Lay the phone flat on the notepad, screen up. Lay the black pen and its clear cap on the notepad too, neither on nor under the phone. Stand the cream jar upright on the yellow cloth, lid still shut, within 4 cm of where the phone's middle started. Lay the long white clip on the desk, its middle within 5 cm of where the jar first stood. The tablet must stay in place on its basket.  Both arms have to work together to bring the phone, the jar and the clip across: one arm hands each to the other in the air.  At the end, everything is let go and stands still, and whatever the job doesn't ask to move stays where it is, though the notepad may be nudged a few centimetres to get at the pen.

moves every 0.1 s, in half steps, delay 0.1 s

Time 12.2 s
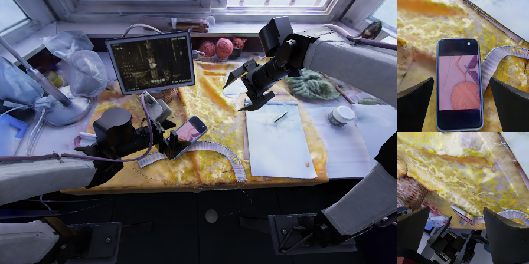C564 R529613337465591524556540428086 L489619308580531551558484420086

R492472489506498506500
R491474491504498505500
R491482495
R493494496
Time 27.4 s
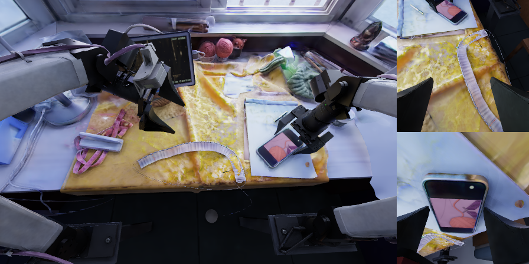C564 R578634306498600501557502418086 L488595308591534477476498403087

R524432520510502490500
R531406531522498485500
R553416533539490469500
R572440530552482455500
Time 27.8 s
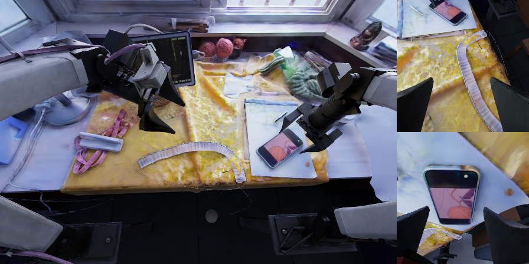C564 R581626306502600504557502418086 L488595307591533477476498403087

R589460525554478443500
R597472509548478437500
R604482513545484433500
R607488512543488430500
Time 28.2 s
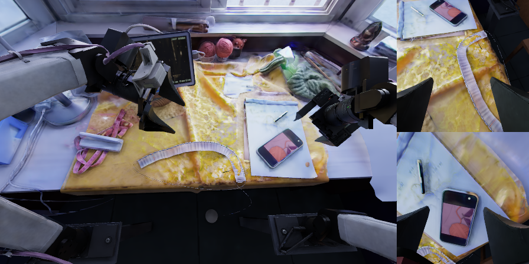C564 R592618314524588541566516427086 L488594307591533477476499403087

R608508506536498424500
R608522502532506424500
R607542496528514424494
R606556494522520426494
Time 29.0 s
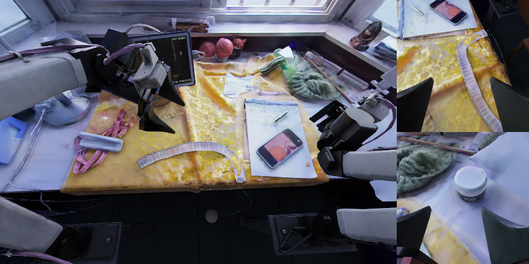C564 R622624326568523570570508429081 L488594307591534477476499403087

R528522511489502492500
R516500520
R506492522
R506492519
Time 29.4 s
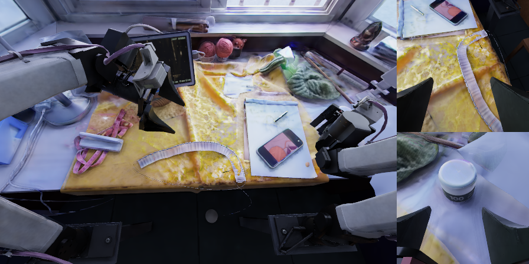C564 R626629324571525566568500427081 L488594307591534477476499403087

R504492518
R504492518
R501494514
R500498509
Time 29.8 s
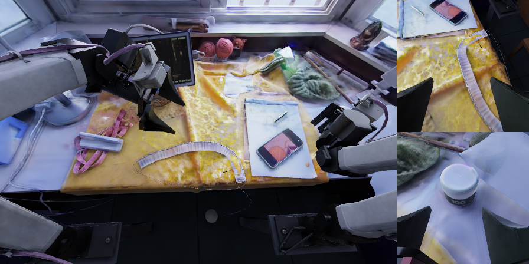C564 R627628326571524567569500427081 L488594307591534477476499403087

R500500504
hold
hold
hold
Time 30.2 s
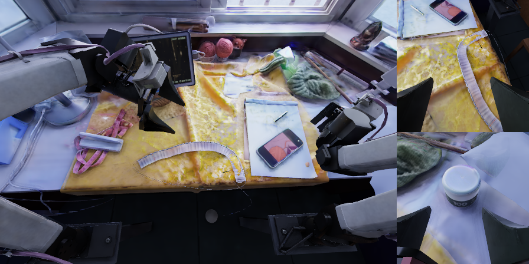C564 R627628327570524567569500428081 L488594307591534477476499403087

hold
R513510505
R524520511500502500500
R532530517496502500500
R533530523
R533522527
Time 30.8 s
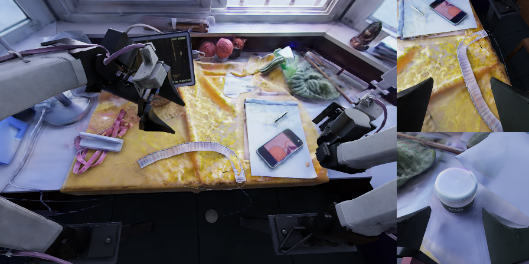C564 R631631329572524566567500426081 L488594307591534477476499403087

R532518529
R522514526
R517510523
R509504514
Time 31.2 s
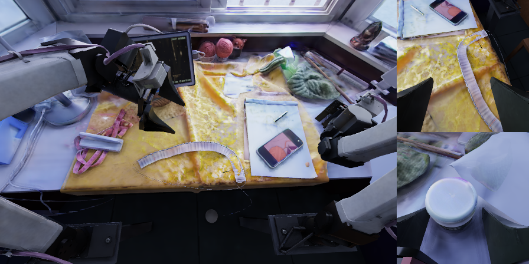C564 R637634333572524565567500426081 L488594307591534477476499403087

R503502506
R497502501497500501460
R498504499497500501460
R498504499498500499460
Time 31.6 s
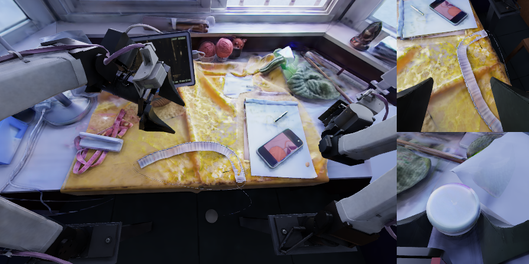C564 R638633335571523566568500427063 L488594307591534477476499403087

R496504498498500499460
R496504498497500501460
R496504498497500501460
R495482497500502500490
R491460495
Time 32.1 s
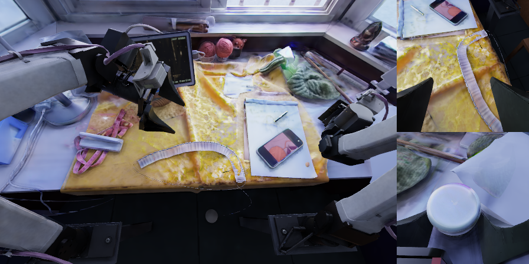C564 R638633335571523566568500427063 L488594307591534477476499403087

R477442483498498499490
R462428473500494500490
R425424466501472498490
R392434464501452498490
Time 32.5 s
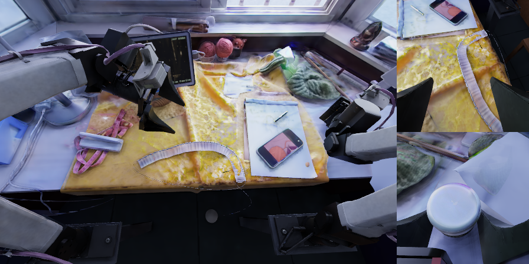C564 R634628332569529566570497429063 L488594307591534477476499403087

R359452467496430498490
R337464469493418501490
R327466470493410501490
R325464471497408501490
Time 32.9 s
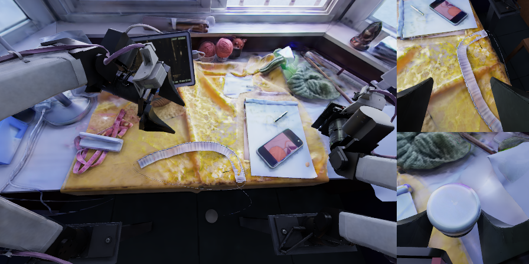C564 R613621325544534583589494455063 L488594307591534477476499403087

R323466470499406502490
R321472465499406502490
R319462468502406501490
R317448472505406503490
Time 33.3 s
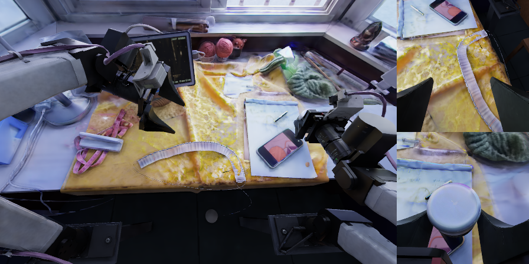C564 R586617320501539592600495501063 L488594307591534477476499403087

R320452471504408505490
R320450471505408507490
R321454465507408508490
R322462458505408507490
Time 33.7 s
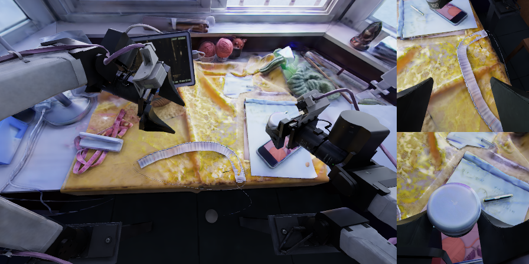C564 R558614314458542580588497548063 L488594307591534477476499403087

R323464452504408509490
R323462452506408510490
R331460454505414512490
R338464455505418512490
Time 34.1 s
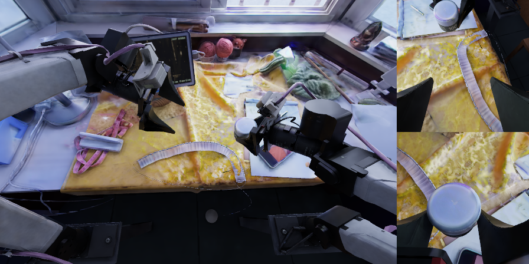C564 R530613308425543551556501583063 L488594307591534477476499403087

R359470474505440512490
R378474491506460510490
R411480500504480509490
R434482505505490507490
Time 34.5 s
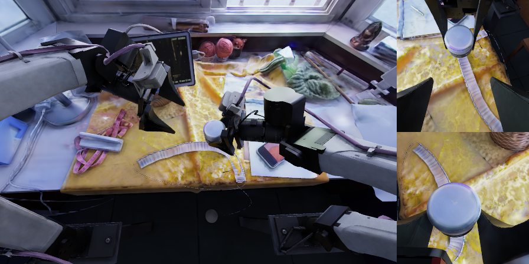C564 R508612305412540526529502596063 L488594307591534477476499403087

R460482506503496506490
R477480506
R485478506502502505490
R488476505502502505490
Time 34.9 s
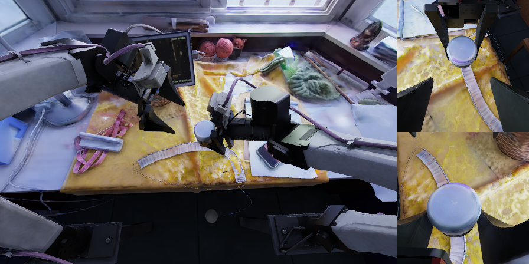C564 R503613305411540523526501597063 L488594307591534477476499403087

R488476505502502505490
R487476502501500507490
R490480501
R495488502
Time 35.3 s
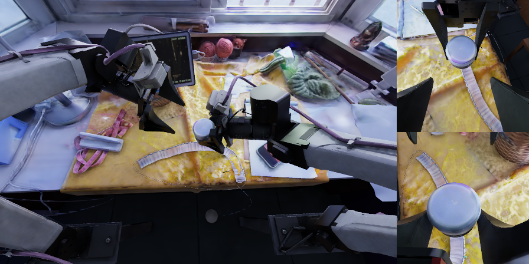C564 R502611305411539524526501596063 L488594307591534477476499403087

R496492498
R498494499
R498494499
R498496499
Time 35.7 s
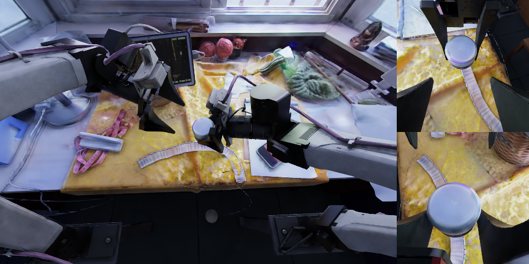C564 R502610306411538524527502596063 L488594307591534477476499403087

R498496499
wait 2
L513508498
L526516498502500501500
L539524487
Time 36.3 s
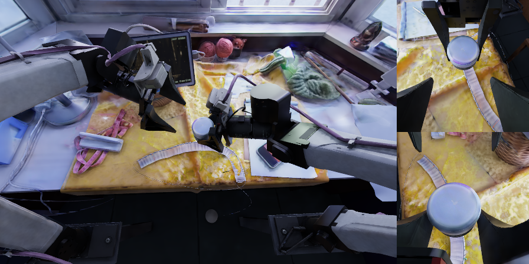C564 R502610306410537524526502596063 L490595308592534478476502403087

L544526483493498505500
L545522479488496505500
L543518480488496505500
L538514480487496507500
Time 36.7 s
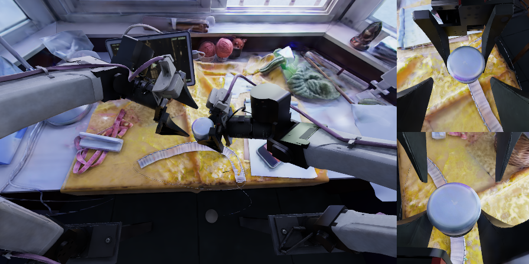C564 R502610305410537524526502597063 L499599307592532477474505404087

L536512481488496505500
L530512487490496506500
L522514489490494506500
L511512497493494505500
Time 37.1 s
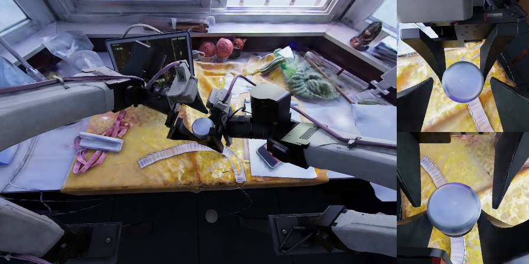C564 R502610305410537523526502597063 L505599304592532476473503404087

L501512498492494507500
L497510501494496506460
L499508502497496505460
L498508504498498504460
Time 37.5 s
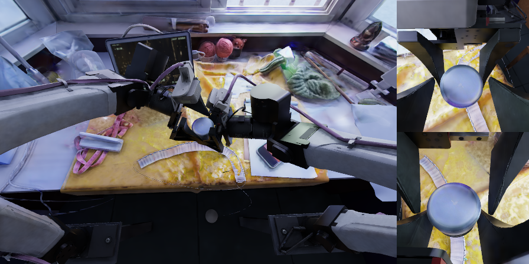C564 R502610306410537524526502596063 L506600303592532476474500403082

L498508504498498504460
L498508504498498504460
L499508502
L499508502
L498506504
L498506504
L500506504
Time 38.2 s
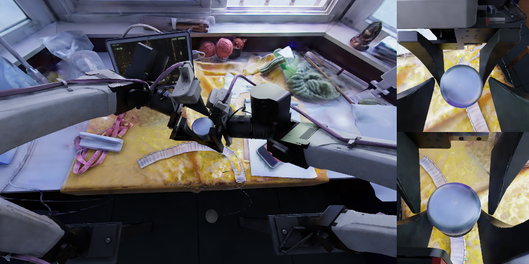C564 R502610305410537524526502596063 L506600303592532476474500403082

L500506504
L500506504
L500506504
L500506504
L500504504
L500504504
L501504503
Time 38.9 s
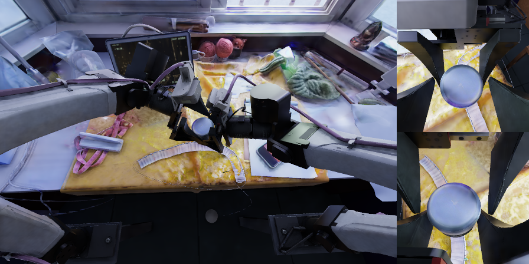C564 R502610305410537523526502596063 L506600303591532476474500403082

L501504503
L499504502
L499504502
L499504502
L499504502
L499504502
L499504502
L501504503
L499504502500498500514
L499504502500498500505
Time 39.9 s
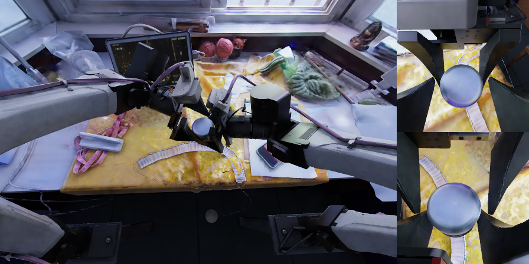C564 R502610305410538523526503596063 L506600303591532476474499403082

L500504500
L501492494
L501486494506504494500
L501486494506506494500
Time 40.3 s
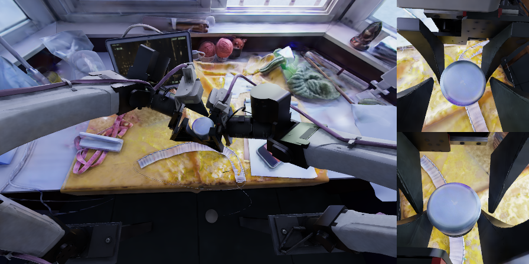C564 R502610306410538524526501596063 L506602304591535478478497403086

L496486495505504496500
L490486497503504495500
L493486496503504495500
L494486494502504496500
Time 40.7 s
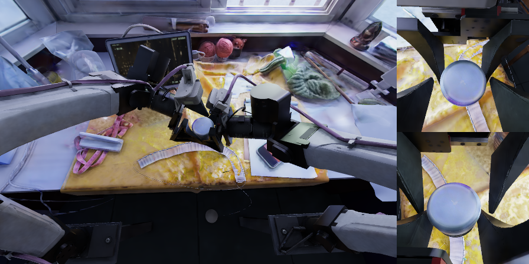C564 R502610306410537524526501597063 L506603304591535478477498403086

L494486494
L496484495
L496482498501502494500
L497482496501502494500
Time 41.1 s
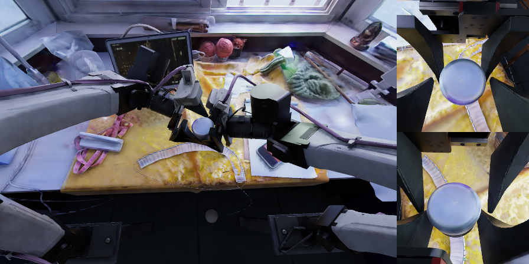C564 R502610306410537523526501597063 L505603304591535477476498403086

L497482496
L500484496
L500486496
L499488497
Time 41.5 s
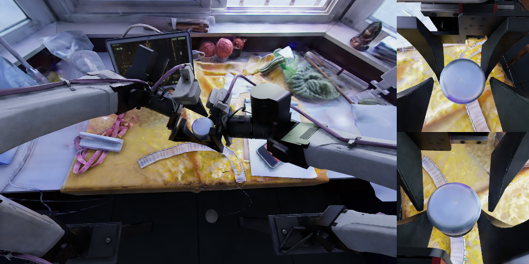C564 R502610305410537523526502597063 L505602304591534477476498403086

L501494498
hold
hold
hold
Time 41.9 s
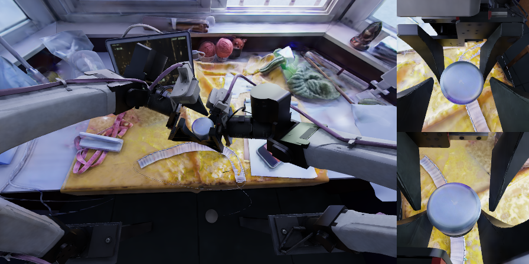C564 R502610305410537523526502597063 L505601303591533476475500403086

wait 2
L500498500
L497494501
L497494501
L499494502
L499492502
L499492502
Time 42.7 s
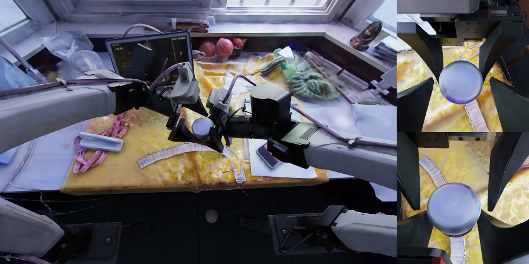C564 R502610305410537523526502597063 L505601303591533476475499403086

L498492504
L499494502
L500494504
L502492505
L503494504
L503492504
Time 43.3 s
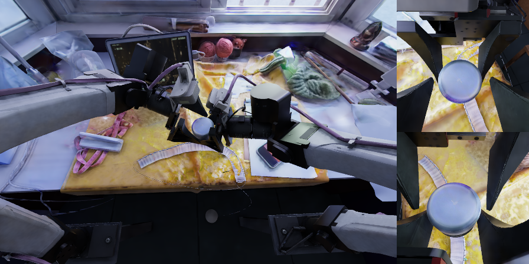C564 R502610305410537523526502597063 L505601303591533476475498403086

L503492504
L503494504
L503494504
L501496503
hold
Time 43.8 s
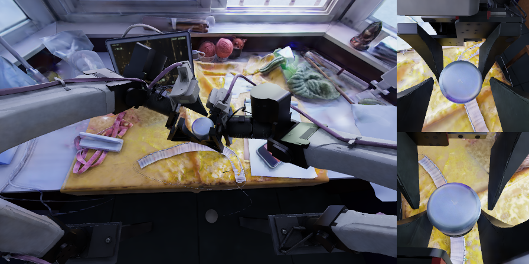C564 R502610305410537523526502597063 L505600303591533476475499403086

hold
hold
L500500500500500500460
L500500500500500500460
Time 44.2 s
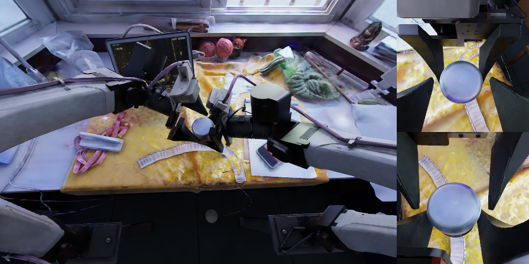C564 R502610306410537523526502597063 L505600303591533476475499403078

L500500500500500500460
L500500500500500500460
L500500500500500500460
L500500500500500500460
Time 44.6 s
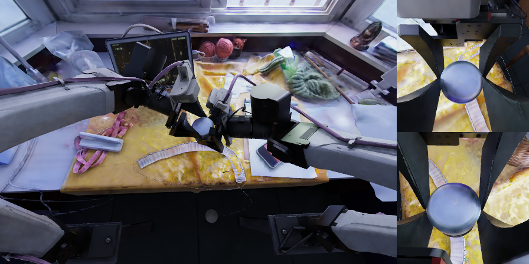C564 R502610305410537523526502597063 L505600303591533477476499403061

hold
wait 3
R500500500501500498523
R500500500500500500523
R500500500500500500519
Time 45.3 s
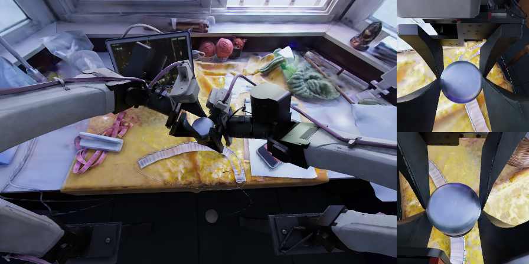C564 R502609306410537524526501597074 L505600303591533477476499403061

R501506498
R501508498
R501508498
R501508498
R524512486497500496500 L484502505
R546518475496498495500 L470504509
R572514473490504497500 L448518517499490502490
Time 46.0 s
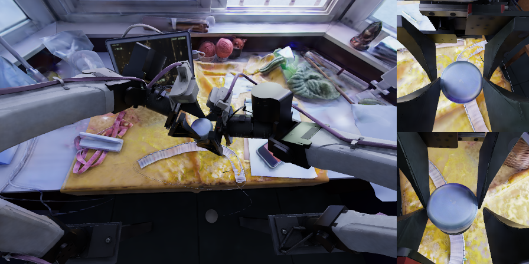C564 R502609305410537524526501596084 L503601303591534477476497403061

R591514479483508498500 L433528518498480504490
R578508515468526501500 L431532517497456505490
R557502549456542506500 L437534516493436510490
R547506564442554507500 L441536513480422512490
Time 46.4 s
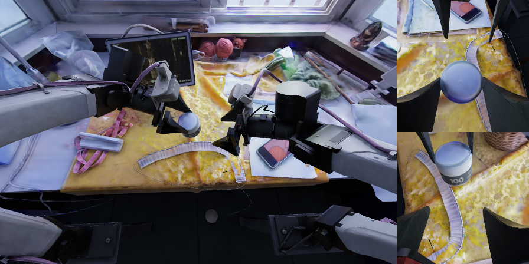C564 R515608306413540530536509593084 L494603309594534493491505401061

R545502577437562507500 L436542518470412513490
R547506578433566507500 L434554526467406511490
R549510577433568507500 L433558532471402512490
R550510579434572508500 L430554537475400512490
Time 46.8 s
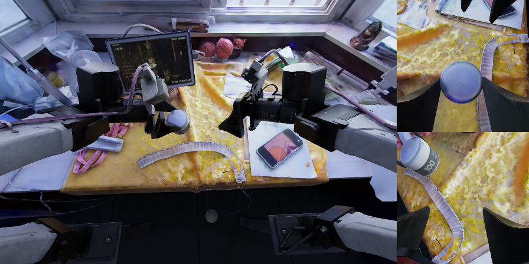C564 R522607317423549541561536571084 L486604312588536529530503405061

R550510579436574509500 L429550539478398511490
R552514580438574510500 L428546541484398509490
R554516581440576511500 L423544542488396509490
R554522581442578510492 L429544552493400510490
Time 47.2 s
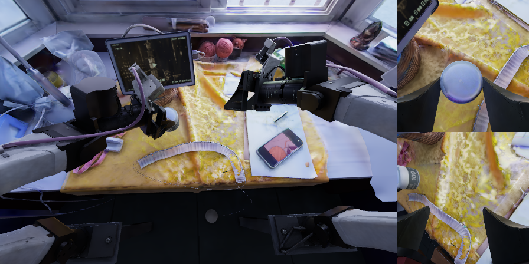C564 R530607329438562548578555530084 L478608318565544562569499428061

R554524581445580509492 L434542562496406507490
R556526582447584510489 L450560566497428505490
R559530584450586509493 L465576565495450504490
R561534585454588509487 L481566551498468504490
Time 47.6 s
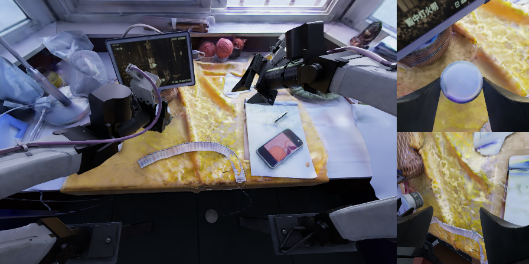C564 R537608340454574549578560482072 L471614326536546581591501458061

R561536585456588510491 L492554536499480502490
R562542583459590509485 L488554514496486503490
R562544583459592508490 L481564497493490505490
R564546583460594506484 L488534501496492503490
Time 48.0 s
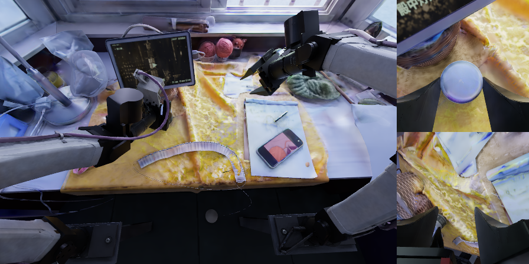C564 R544612353472584547559554440054 L471621331531547583593502465061

R564548583463594505489 L495510504500494500490
R565548585464596503484 L494508503500494500523
R564550583465594502490 L494508503500494500523
R554560572470582500489 L484510482496494503520
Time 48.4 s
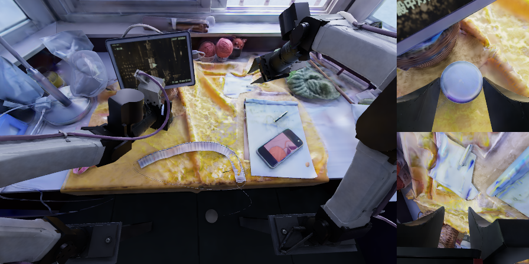C564 R551616365488592536524538411034 L471622331531546583593502465072

R546572557473568499494 L476510460493492505500
R536576531479546498500 L460488440487486502500
R529576513482528495500 L446472428483478498500
R524558502487516495500 L435456449474460486500
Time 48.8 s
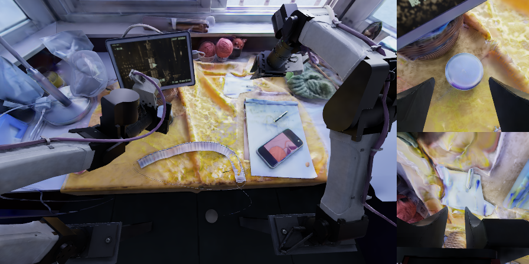C564 R555623373497596527496526404026 L468618326528550582594501467083

R521540500491510495500 L425452475466442475500
R521530500493508496500 L422460492458430468500
R520528497493506496500 L421460498458424464500
R520530497493506496500 L422476492456422465500
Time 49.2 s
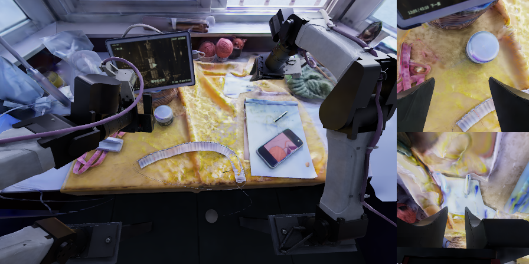C564 R556625374498597525493525403026 L455611318513568572599490492083

R520530497493504496500 L426492490454420468500
R518530496493504496500 L430498491454420468500
R512522495495502497500 L432508491454420468500
R505510496 L431512488455418469496
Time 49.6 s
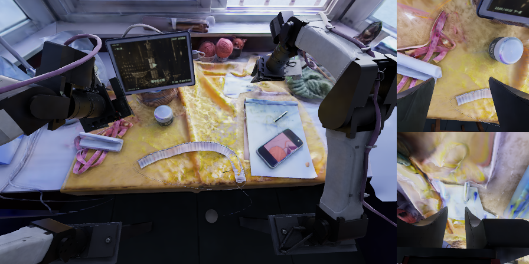C564 R558628374500597523491523403026 L441607315498585552591480536083

R499504497 L433514489458418473500
R499504497 L435518490459416475495
R499502497 L435522490458416477500
R499502497 L433522489460416478495
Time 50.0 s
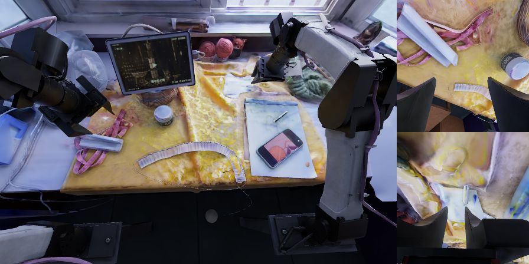C564 R558629374500597523491523403026 L428606311493596527564483575079

R499502497 L433518489460416478500
L442528489467426482500
R499502497 L451542494472438485500
L473556495478460490500
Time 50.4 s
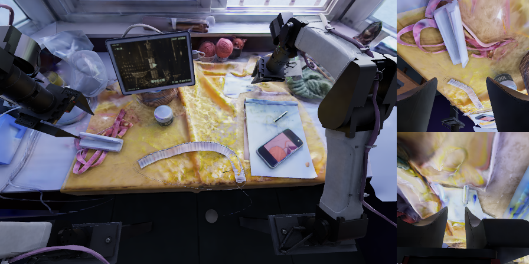C564 R558629374500597523491522403026 L416607309498600507527494596075

L488566498484478496500
L498556495487490500500
L501550485484494500500
L499542481484494500500
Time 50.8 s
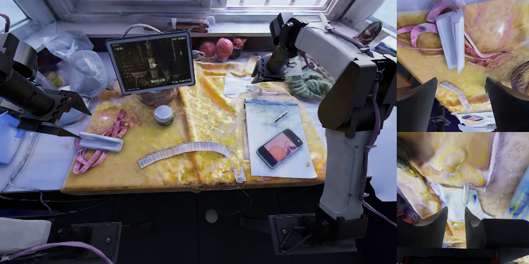C564 R558629374500597523491522403026 L414610310501600505516495599075

L499540481484494500500
L499540481484496500500
L499540481486496501500
L499532486487496502500
